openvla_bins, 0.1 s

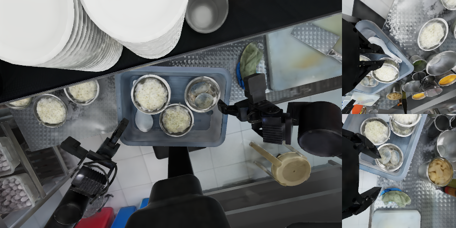R 250 -72 617, -7 -40 91, 94 -32 -7, 99. L -200 37 634, 21 -66 72, 60 -50 -63, 20. Camera 805, 0 23 -97

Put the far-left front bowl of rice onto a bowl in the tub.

done
